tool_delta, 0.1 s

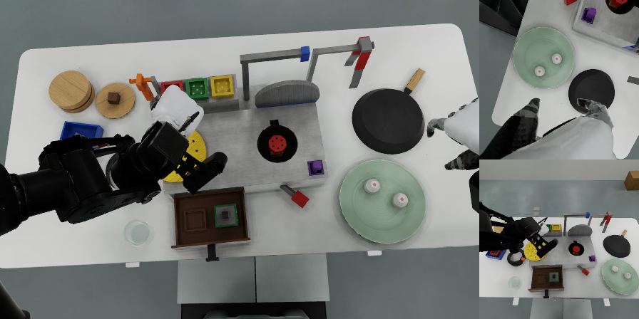R 314 650 218, -17 99 2, -40 -9 91, 51, tips 0 115 196, 2 182 210, -15 120 160, -37 126 155, -58 132 150. L -148 726 288, -25 97 7, 50 6 86, 32, tips 5 102 200, 7 168 213, 18 115 159, 40 119 155, 62 123 151. Camera 861, -4 95 30, 100 4 0

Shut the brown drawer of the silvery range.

R500500500500500500504t500500500i500500500 L459456502494492523492t500502500i500497500
